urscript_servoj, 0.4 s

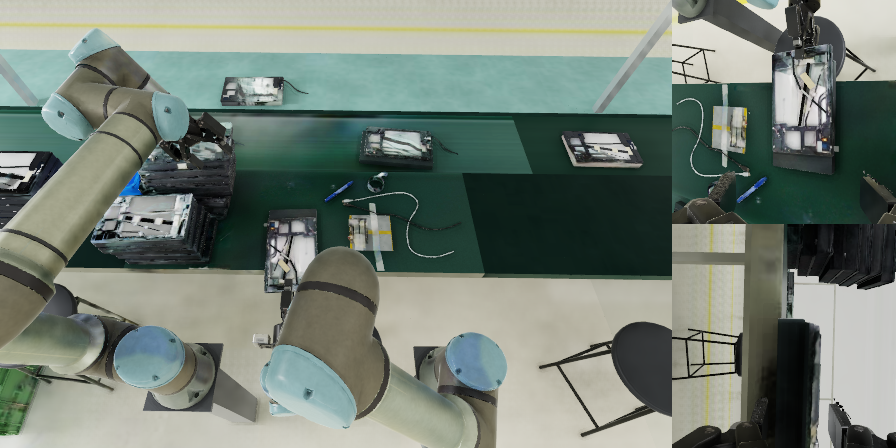R joints 164 -50 123 -73 161 -88, 239 87 16, 100 6 0, 0 0 100, 46. L joints 78 -100 104 -97 -121 -13, 417 240 336, -7 -51 -86, -4 86 -51, 87. Camera -172 -46 981, 54 0 -84, 1 -100 1
servoj([2.8690, -0.8669, 2.1550, -1.2670, 2.8173, -1.5314]) # right
rq_move(121) # right
servoj([1.3697, -1.7489, 1.8181, -1.6971, -2.1147, -0.2313]) # left
rq_move(1) # left

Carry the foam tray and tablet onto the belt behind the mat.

servoj([2.7956, -0.8662, 2.1532, -1.2696, 2.7501, -1.5370]) # right
rq_move(0) # left
